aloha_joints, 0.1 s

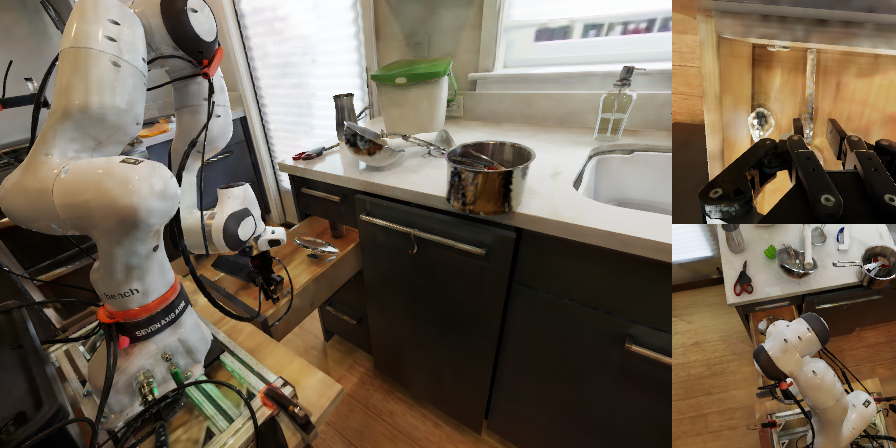R joints 30 37 -9 -162 -4 198 23, 277 88 -257, 0 -7 -100, -6 100 -7, 25. Camera -87 -569 366, 62 61 -50, 64 -76 -13
[0.523, 0.650, -0.154, -2.819, -0.075, 3.451, 0.405, 0.30]

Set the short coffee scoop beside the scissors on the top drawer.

[0.504, 0.740, -0.144, -2.768, -0.078, 3.489, 0.408, 0.30]
